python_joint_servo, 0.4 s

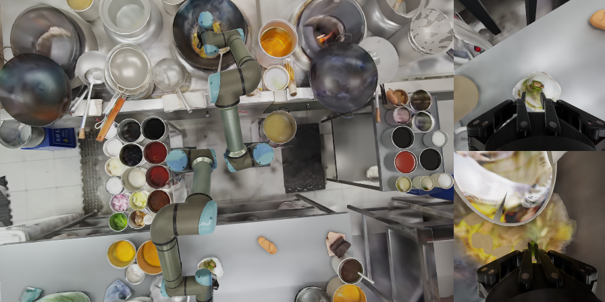R joints 100 -40 75 -137 -83 -52, 758 70 34, 17 16 -97, -89 46 -8, 8. L joints 268 -60 87 -118 -91 27, -665 124 140, 0 0 -100, -47 -88 0, 36. Camera -14 -1 1349, 4 -3 -100, -8 -100 3
right.servo_j([1.745, -0.703, 1.303, -2.384, -1.448, -0.907])
right.gripper.move(0.008)
left.servo_j([4.678, -1.042, 1.523, -2.059, -1.585, 0.469])
left.gripper.move(0.036)

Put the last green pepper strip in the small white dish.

right.servo_j([1.744, -0.707, 1.308, -2.392, -1.450, -0.908])
right.gripper.move(0.021)
left.servo_j([4.643, -1.130, 1.548, -1.994, -1.585, 0.590])
